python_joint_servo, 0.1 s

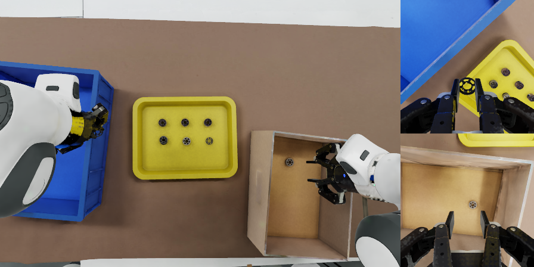R joints 20 -26 -12 -139 7 116 -83, 411 -315 203, -1 20 -98, 100 1 -1, 43. L joints -12 -4 -14 -113 -1 111 -64, 514 233 224, 2 -1 -100, 69 -72 2, 23. Camera 457 2 862, 8 -4 -100, 0 -100 4
right.servo_j([0.354, -0.453, -0.211, -2.423, 0.131, 2.025, -1.453])
right.gripper.move(0.043)
left.servo_j([-0.218, -0.078, -0.241, -1.970, -0.019, 1.933, -1.110])
left.gripper.move(0.023)

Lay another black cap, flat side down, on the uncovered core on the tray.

right.servo_j([0.304, -0.462, -0.192, -2.553, 0.118, 2.183, -1.278])
left.servo_j([-0.258, 0.015, -0.282, -1.898, 0.014, 1.927, -1.054])
left.gripper.move(0.000)
